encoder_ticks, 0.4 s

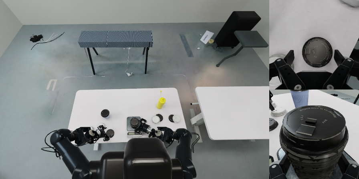R joints 49 -14 -22 70 66 27 9, 348 -12 65, 45 78 -44, 86 -50 0, 83. L joints -64 42 37 -91 -71 -2 -2, 275 242 44, 24 -40 -88, -86 -51 0, 87. Camera 56 4 1252, 49 -1 -87, -2 -100 1
2604,1885,1799,2840,2798,2358,2153,83,1322,2526,2471,1007,1236,2024,2021,87

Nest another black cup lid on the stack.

2604,1885,1799,2840,2798,2358,2153,78,1339,2498,2468,1027,1237,2021,2013,87
